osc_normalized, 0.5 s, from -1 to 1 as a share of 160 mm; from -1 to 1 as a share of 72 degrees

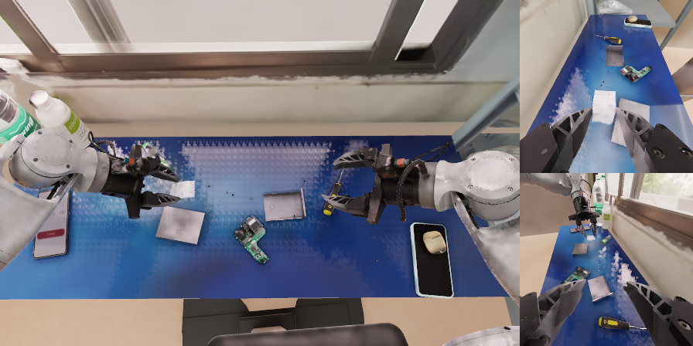R 319 -132 173, 31 78 -54, 93 -37 -1, 65. L 353 193 94, 2 -67 -74, -100 -3 0, 36. Camera 99 26 794, 37 -2 -93, -6 -100 0

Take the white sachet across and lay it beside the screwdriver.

[0.160, 0.646, -0.203, -0.095, 0.015, 0.239, -0.52, 0.011, -0.649, 0.078, -0.039, 0.000, -0.016, 0.43]
